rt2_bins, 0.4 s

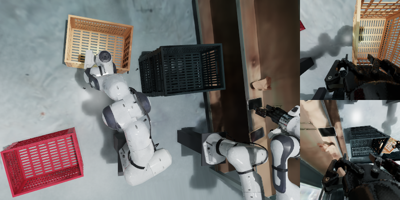R 286 -344 910, 35 3 -94, -4 100 2, 88. L 564 485 336, 0 -1 -100, 100 -9 0, 79. Camera 366 614 1901, -3 -30 -95, -1 -95 30

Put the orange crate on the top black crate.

0 128 128 128 128 128 128 0 130 133 121 128 128 128 25
